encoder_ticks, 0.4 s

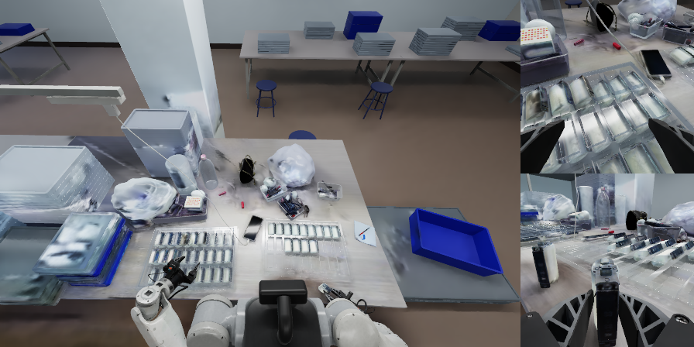R joints 29 39 -87 -89 46 -54 41, 165 -278 41, 70 70 -16, 70 -71 -3, 21. L joints 121 -80 -151 -123 1 31 -81, 259 394 174, 76 -32 -56, -37 -93 2, 80. Camera -46 59 1202, 64 0 -76, 1 -100 0
2373,2496,1060,1037,2568,1433,2509,21,3423,1140,329,654,2065,2402,1131,80

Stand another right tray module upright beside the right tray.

2375,2500,1060,1039,2568,1432,2512,10,3423,1140,329,654,2065,2402,1131,80
